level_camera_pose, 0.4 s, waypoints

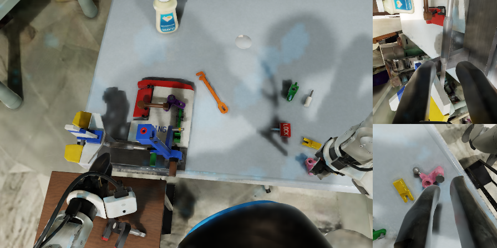R 279 591 130, 5 100 0, -68 4 -73, 20. L -160 567 134, 16 48 86, -7 88 -48, 19. Camera 661, 0 94 35, 100 0 0
R570648283505600500432504427020 L460642283516548586493588452019

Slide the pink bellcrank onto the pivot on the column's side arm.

R571658282506600498431503427029 L460642283516548586493588452020
